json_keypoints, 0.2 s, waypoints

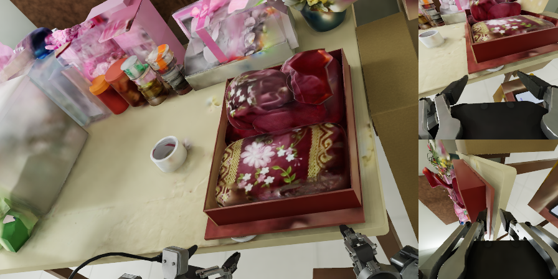R 434 -89 31, 82 40 -42, -45 0 -89, 29. L 426 161 52, 79 -20 -58, -25 -97 0, 100. Camera 91 -242 705, 63 46 -63, 12 -86 -50
{"right": {"points": [335.8, -137.3, 81.4, 444.8, -89.2, 53.4, 422.6, -89.3, 9.5]}, "left": {"points": [330.7, 185.4, 121.5, 410.8, 102.8, 52.2, 440.6, 219.5, 52.3]}}

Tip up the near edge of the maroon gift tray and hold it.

{"right": {"points": [352.4, -128.8, 74.9, 461.7, -81.8, 46.3, 439.9, -81.7, 3.5]}, "left": {"points": [330.5, 185.2, 121.4, 410.6, 102.7, 52.0, 440.4, 219.3, 52.2]}}
